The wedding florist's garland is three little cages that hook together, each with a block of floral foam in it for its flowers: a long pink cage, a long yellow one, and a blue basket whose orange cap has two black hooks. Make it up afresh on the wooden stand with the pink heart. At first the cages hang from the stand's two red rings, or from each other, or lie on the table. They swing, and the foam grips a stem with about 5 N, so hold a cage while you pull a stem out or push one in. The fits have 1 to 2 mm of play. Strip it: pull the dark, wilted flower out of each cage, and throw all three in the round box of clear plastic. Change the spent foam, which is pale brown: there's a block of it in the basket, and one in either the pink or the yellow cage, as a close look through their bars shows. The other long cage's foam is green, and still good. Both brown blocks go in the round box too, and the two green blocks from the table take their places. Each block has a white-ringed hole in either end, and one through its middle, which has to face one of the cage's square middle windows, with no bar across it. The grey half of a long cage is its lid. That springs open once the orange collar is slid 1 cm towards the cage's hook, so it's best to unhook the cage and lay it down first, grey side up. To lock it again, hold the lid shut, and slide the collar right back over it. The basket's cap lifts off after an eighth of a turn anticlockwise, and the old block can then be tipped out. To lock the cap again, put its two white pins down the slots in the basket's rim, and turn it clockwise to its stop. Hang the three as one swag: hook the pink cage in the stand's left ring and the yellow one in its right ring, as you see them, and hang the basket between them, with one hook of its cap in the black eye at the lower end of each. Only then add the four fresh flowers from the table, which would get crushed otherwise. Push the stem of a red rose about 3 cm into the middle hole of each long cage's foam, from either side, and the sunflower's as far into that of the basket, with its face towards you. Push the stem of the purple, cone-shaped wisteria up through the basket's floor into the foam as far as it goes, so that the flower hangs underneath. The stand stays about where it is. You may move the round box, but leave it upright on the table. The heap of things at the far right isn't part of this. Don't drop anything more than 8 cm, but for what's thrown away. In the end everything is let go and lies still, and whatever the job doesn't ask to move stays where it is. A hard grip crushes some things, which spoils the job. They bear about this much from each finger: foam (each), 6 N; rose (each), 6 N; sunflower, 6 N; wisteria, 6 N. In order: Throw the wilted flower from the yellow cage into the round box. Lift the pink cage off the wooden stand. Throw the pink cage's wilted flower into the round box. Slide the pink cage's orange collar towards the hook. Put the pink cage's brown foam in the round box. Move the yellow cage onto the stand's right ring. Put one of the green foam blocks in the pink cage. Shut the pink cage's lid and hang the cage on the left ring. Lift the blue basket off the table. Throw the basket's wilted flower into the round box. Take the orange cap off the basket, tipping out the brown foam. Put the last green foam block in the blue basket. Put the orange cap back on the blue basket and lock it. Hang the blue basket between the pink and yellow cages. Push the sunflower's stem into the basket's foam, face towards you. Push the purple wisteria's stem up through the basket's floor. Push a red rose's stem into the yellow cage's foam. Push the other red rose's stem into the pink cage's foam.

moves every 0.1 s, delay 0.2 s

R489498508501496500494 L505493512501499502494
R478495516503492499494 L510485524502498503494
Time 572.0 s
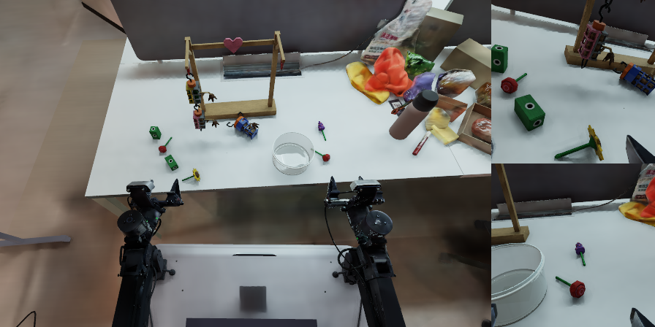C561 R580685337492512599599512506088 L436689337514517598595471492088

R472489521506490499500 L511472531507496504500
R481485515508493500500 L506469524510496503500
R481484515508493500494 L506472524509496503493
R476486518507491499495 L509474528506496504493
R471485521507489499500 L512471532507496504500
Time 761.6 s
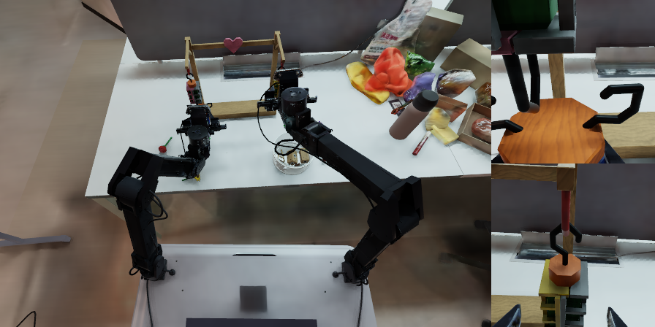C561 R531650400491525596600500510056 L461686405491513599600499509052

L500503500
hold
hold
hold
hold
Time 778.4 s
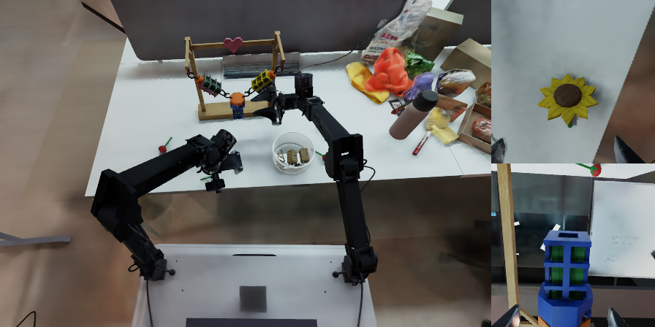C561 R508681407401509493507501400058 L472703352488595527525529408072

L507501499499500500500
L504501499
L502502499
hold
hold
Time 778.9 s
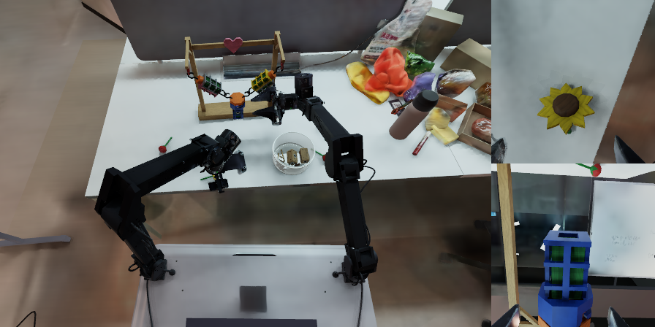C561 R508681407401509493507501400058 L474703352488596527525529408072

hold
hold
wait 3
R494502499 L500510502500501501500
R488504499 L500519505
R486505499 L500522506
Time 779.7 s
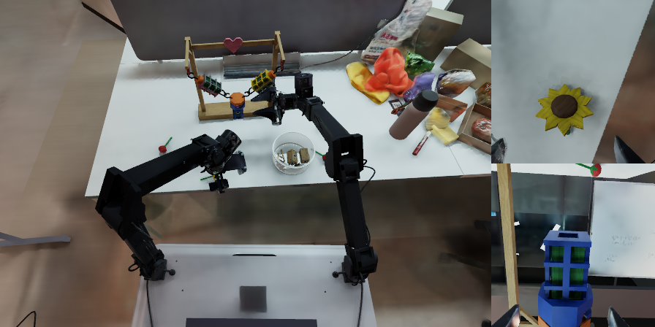C561 R507681407401509493507501400058 L475704352488596527525529408072

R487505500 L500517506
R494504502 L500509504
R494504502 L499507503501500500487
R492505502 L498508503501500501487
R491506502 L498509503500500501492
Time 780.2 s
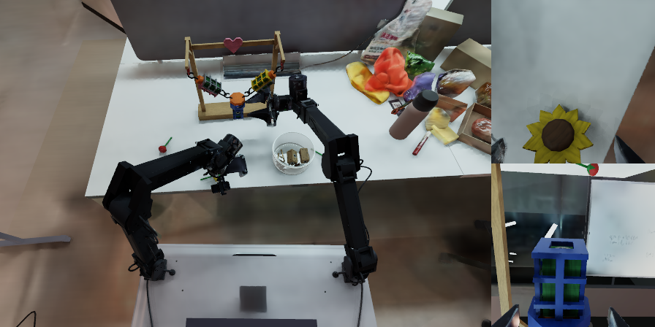C561 R503682405401509491509501400058 L475711354487596526525529408070

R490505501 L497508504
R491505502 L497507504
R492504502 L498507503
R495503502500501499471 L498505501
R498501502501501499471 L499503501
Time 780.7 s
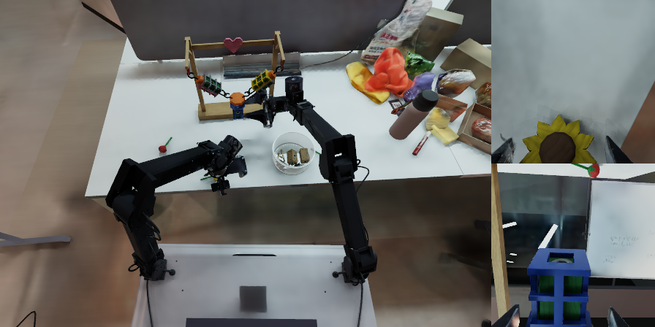C561 R499684405401509491509500400058 L475714355487596526525529408060

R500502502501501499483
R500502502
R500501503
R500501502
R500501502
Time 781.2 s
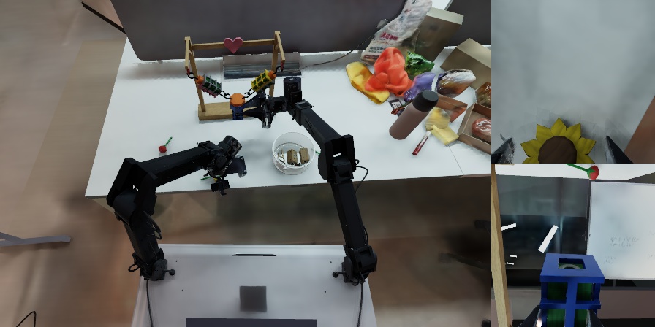C561 R498684405401510491509500400029 L474715355487596526525529408060

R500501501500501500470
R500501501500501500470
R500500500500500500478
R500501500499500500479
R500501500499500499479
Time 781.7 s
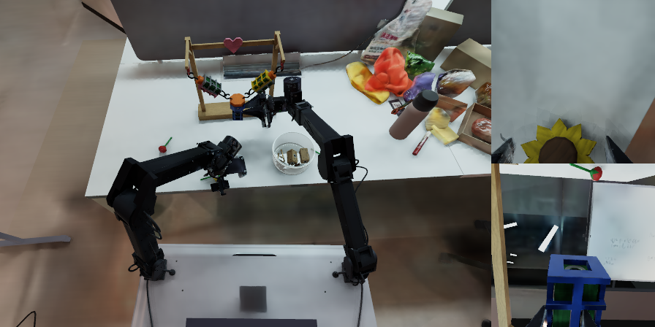C561 R498684405401510492508502400022 L474715355487596526525529408060

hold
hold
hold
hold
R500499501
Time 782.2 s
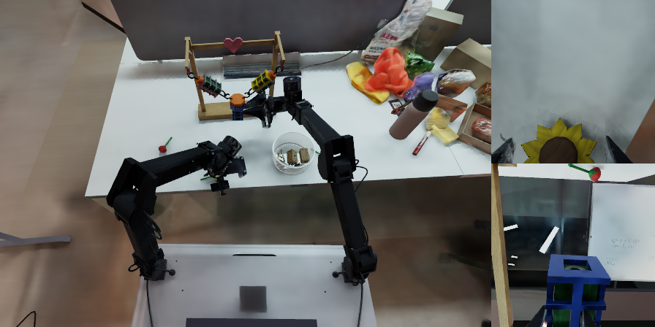C561 R498684405401510492508500400022 L474715355487595527525529408060

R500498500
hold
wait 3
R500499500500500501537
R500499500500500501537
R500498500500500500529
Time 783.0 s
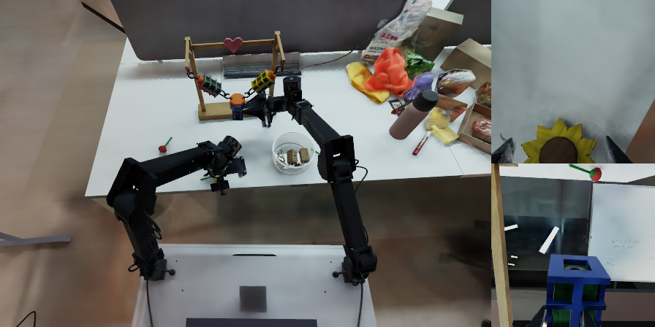C561 R498684406401510492508501400025 L474715355487595527525529408060

R500499499500500500509
hold
hold
hold
hold
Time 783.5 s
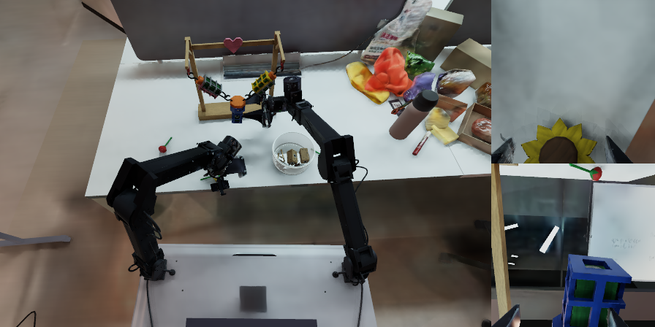C561 R498684406401510492508501400057 L474715355487595527525529408060

hold
R497502500
R496505500
R494506500
R493508500499500501500
R493511500
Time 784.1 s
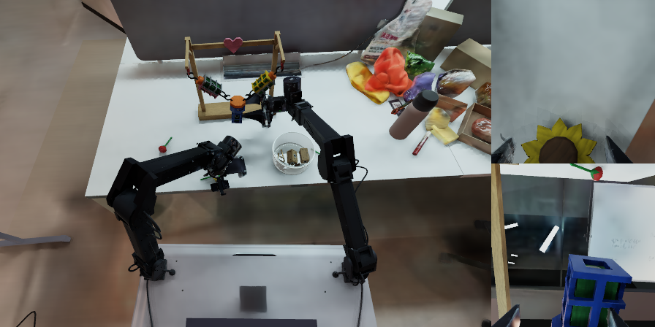C561 R498684406401510493508502400057 L474715355487595527525529408060

R495510500
R496510500498500499472
R496510499498500499471
R496509499498500499483
R497508500
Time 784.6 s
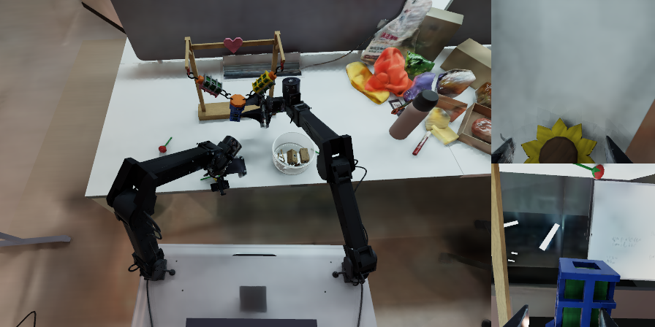C561 R497684406401509493508501400038 L474715355487595527525529408060

R497508500
R497508500
R498507499
R498507500499500499471
R498506500499500499471
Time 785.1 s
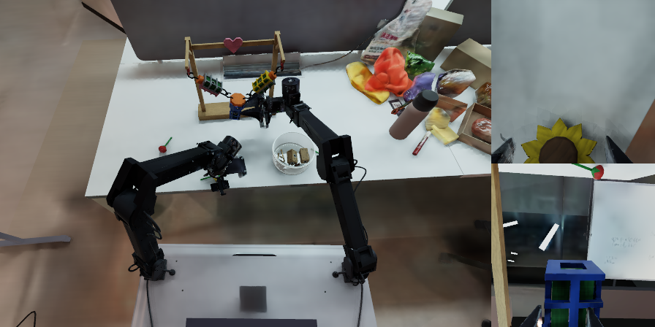C561 R496684406401509492508502400029 L474715355487595527525529408060

R499506500498501499479
R499506499498501500479
R499506500498501499479
R499506500
R499507500
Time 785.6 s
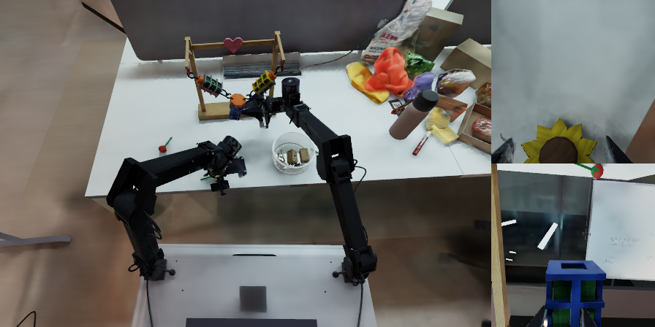C561 R496684405401508492508503400022 L474715355487595527525529408060

R499506500
R499506500
R499506500
R499505500
R499505500
R499505500
R499505501
R499505501
R499505500
R499504500
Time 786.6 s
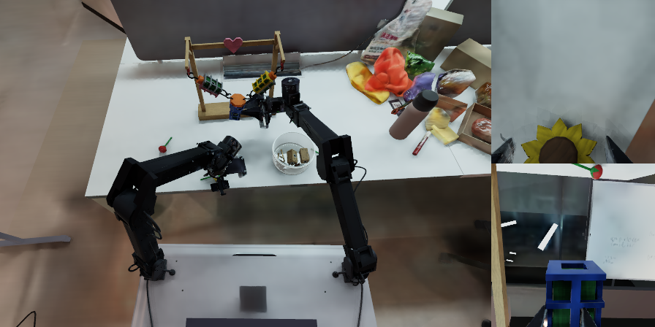C561 R496684405401509492508502400022 L474715355487595527525529408060

R499504501
R499504501
R499505501
R499504501
R499504501
R499504501
R499504501
R501502502
R503499504
R505497505
R507495505
R507495505500501500514
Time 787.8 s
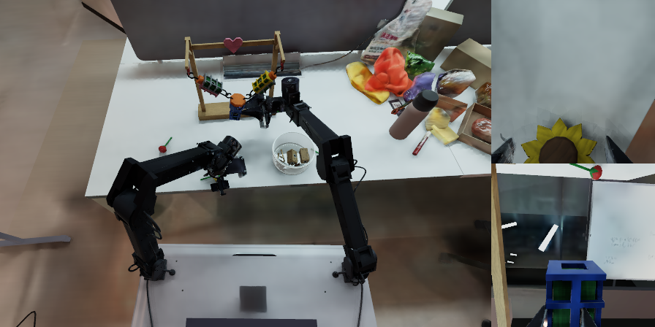C561 R496684405401509492508501400022 L474715355487595527525529408060

R506495504501501501509
R505496503501501501506
R504495503
R504495502
R504495502
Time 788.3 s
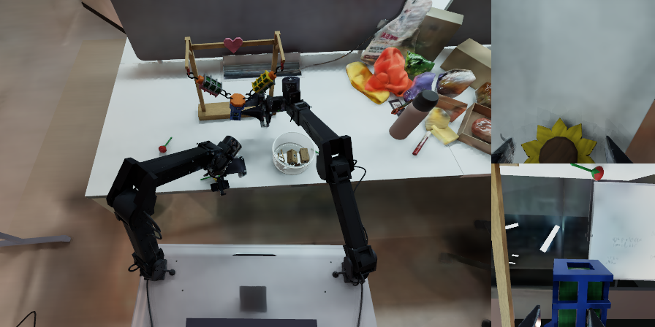C561 R497684406401509492508500400030 L474715355487595527525529408060

R510496503
R514496502
R512496501
R510499500501500500511
R507497498502499500511
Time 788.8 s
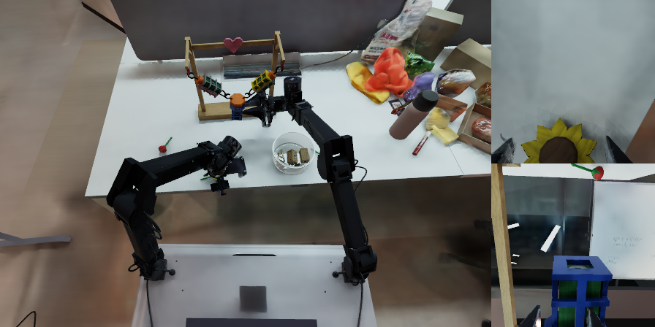C561 R498684407401509493507499400030 L474715355487595527525529408060

R505495497503498501507
R503494496503498501522
R501495496503498501521
R501496496503498501511
R501496496503499502500
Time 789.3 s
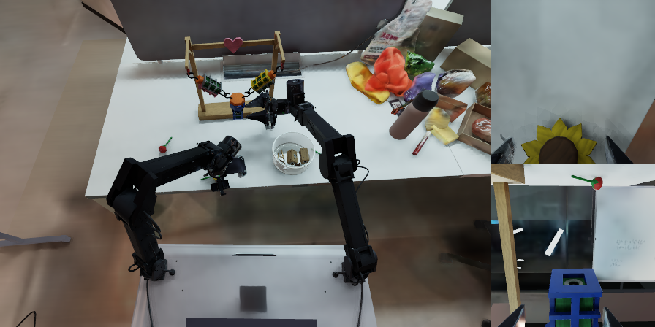C561 R502689407401511494506496400050 L474715355487595527525529408060

R501494497503499502500
R501487499504499502500
R501483500505499502500
R501483500505498502500
R501483500505498502500
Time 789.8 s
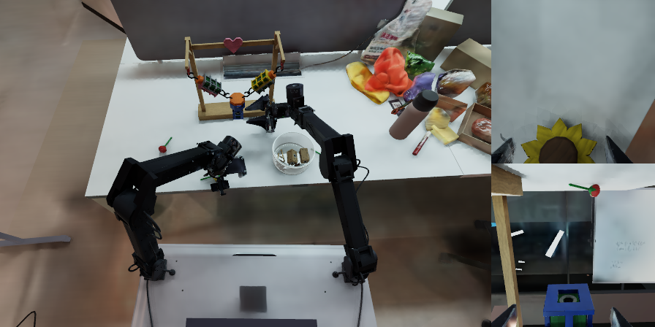C561 R502693406401512494506495400061 L474715355487595527525529408060

R501484499504498502500
R501490497502498501500
R500492498
R500495499
R500497499
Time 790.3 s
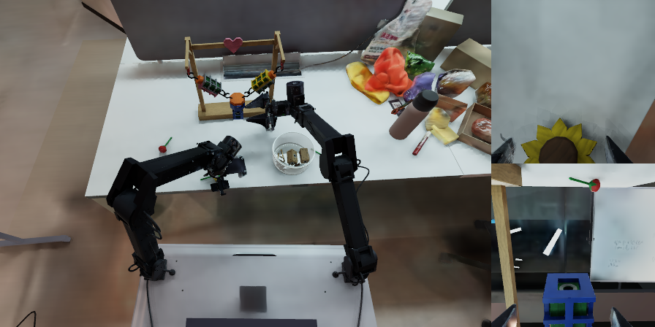C561 R502690406401511493507497400061 L474715355487595527525529408060

hold
hold
hold
hold
R495499499500502501500
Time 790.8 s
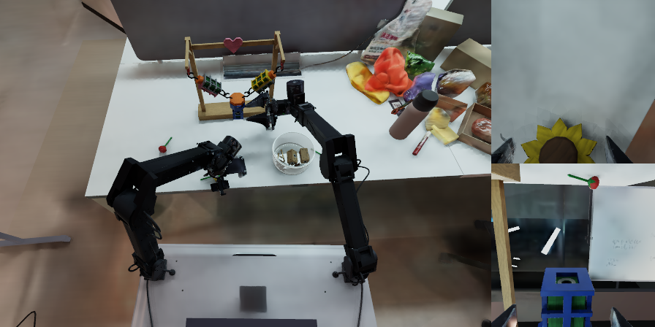C561 R502689406401511492507498400061 L474715355487595527525529408060

R490499499500503501500
R489498501501504501500
R490499501501504500500
R492500501500504500500
R493500502500504500500
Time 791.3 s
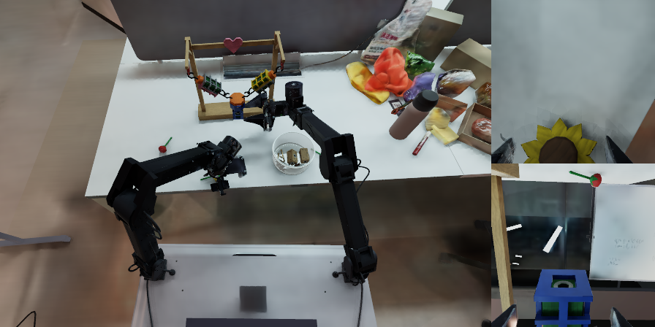C561 R499688405401509494506499400061 L474715355487595527525529408060

R492500502500504500500
R494500502500503500500
R497500502500502500469
R499501502500502500469
R500502503500502500482
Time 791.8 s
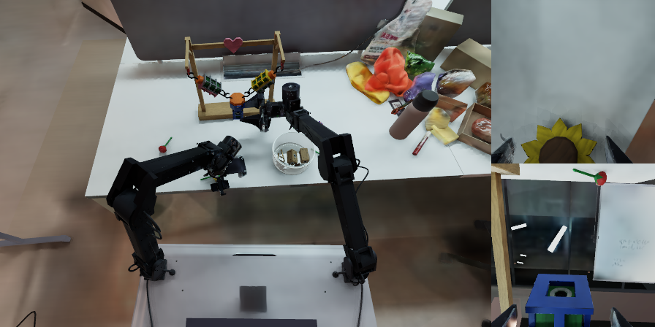C561 R496687404400509497503499400055 L474715355487595527525529408060

R500502503500502500493
R500501502500502499493
R500501502500501499493
R500502501500501500462
hold
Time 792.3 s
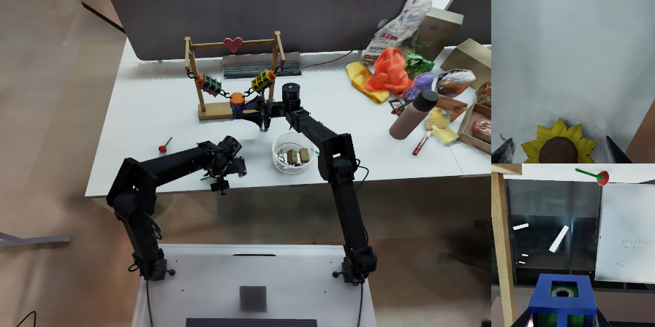C561 R496687405400509498502499400038 L474715355487595527525529408060

hold
hold
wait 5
R500499500499496499490
R500498500499492499490
R500499498500492500490
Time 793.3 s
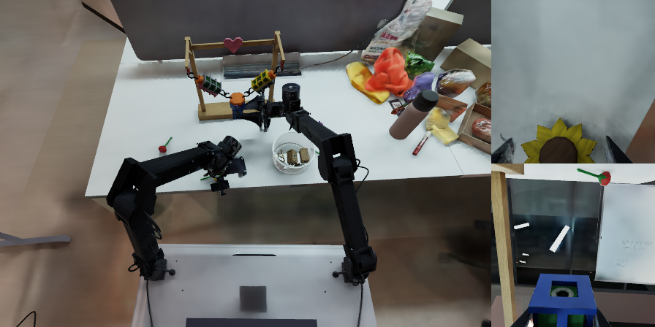C561 R496687405400510499501500400038 L474715355487595527525529408060

R500501495500495501490
R500501496500497501490
R500500497
R501499497
R501500498
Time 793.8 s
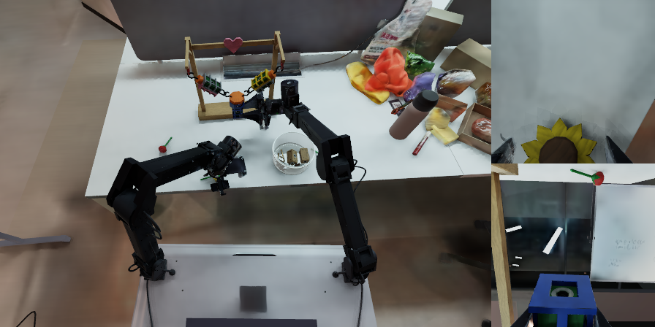C561 R496687406401510494506499400038 L474715355487595527525529408060

R500500498
hold
hold
hold
hold
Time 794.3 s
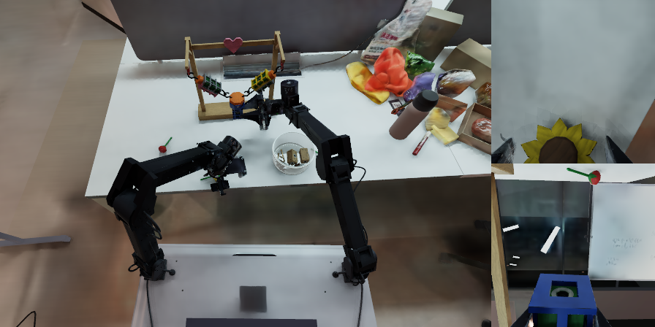C561 R496687405401510492508498400038 L474715355487595527525529408060

L500500500500500500495
L500500500500500500495
L500500500500500500495
L500500500500500500495
L500500500500500500495
L500500500500500500495
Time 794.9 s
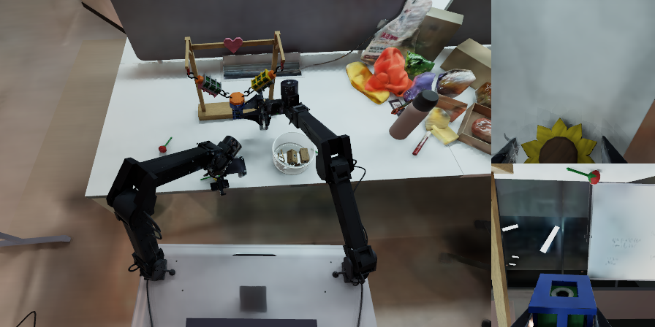C561 R496687405401510492508498400038 L474715355487595527525529408054

L500500500500500500495
L500500500500500500495
hold
L500500500500500500508
hold
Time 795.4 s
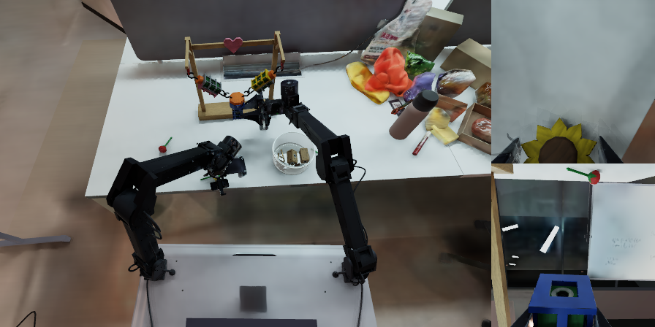C561 R496687405401510492508498400038 L474715355487595527525529408050

hold
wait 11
L499485500
L499471499
L501466501503503498500
L503469502505505497500
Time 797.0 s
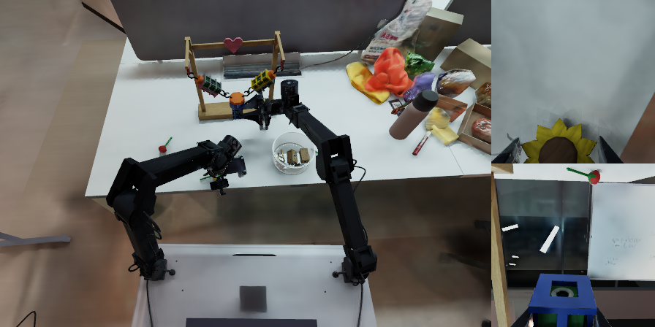C561 R496687405401510492508498400038 L474713355486596526525529407050

L506479504509509496500
L510485507512512494500
L513487510515514493500
L514487512516515492500
L515486512516515491500
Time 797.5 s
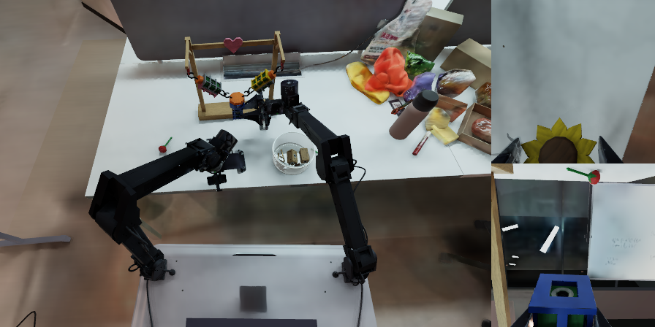C561 R496687405401510492508498400038 L475703357495592539516539409050

L515486513515515491500
L515486513516515491500
L515485512516515491500
L516484512516515491500
L516483512516515490500
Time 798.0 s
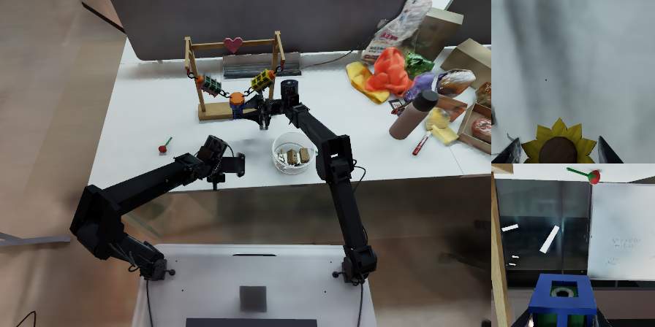C561 R496687405401510492508498400038 L480699361516580557501558418050

L516483512517516490500
L516483511517516491500
L516482511517516491500
L516481510517516490500
L516481510517516490500
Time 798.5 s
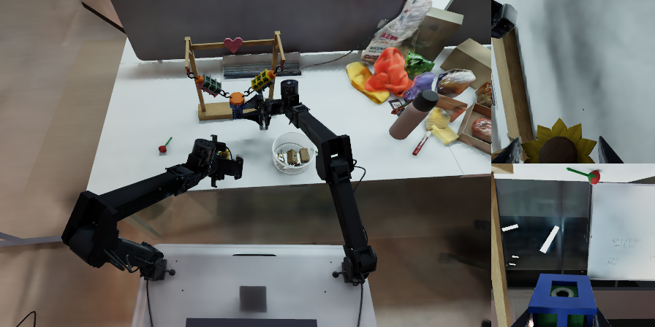C561 R496687405401510492508498400038 L485696365539563567492575434051

L516482510517516491500
L516482509517516491500
L516482508517516491500
L515482507517516491500
L514482506518516491500
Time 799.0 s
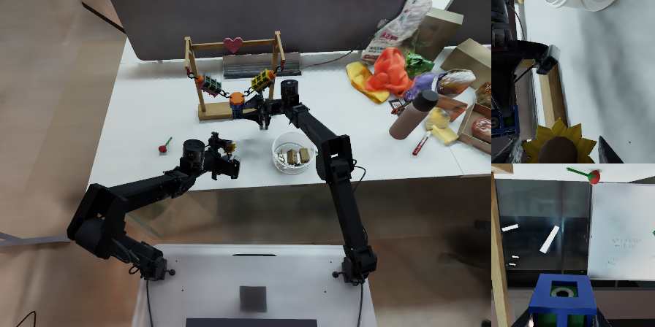C561 R496687405401510492508498400038 L490691370560541568490589455051

L514482506518516491500
L514481506518517491500
L514481506517517491500
L513480505518516491500
L510483506514512493500
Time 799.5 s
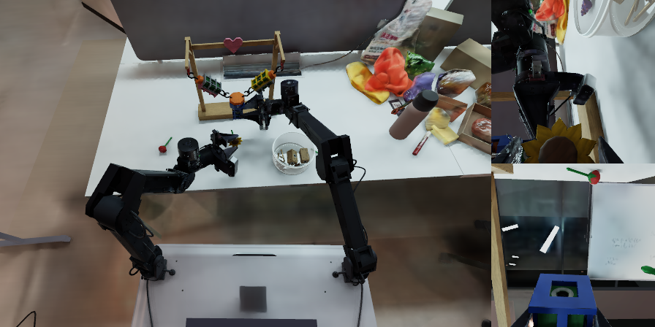C561 R496687405401510492508498400038 L495687375579518559494597478051

L507486508511509495500
L505490509507506497500
L503494508504504498500
L502495507502502499500
L502495506
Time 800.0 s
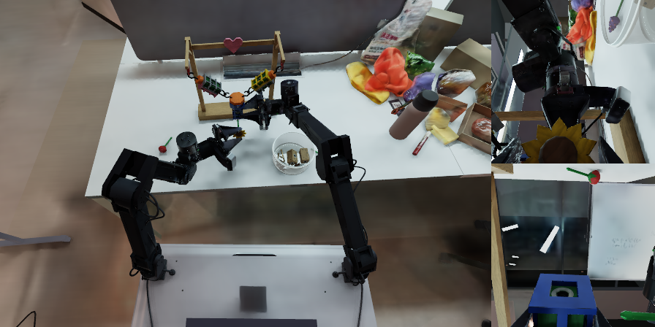C561 R496687405401510492508498400038 L498683379587503549500600494051

L501496506
L501498506
L501498506
L501498503
L501498500
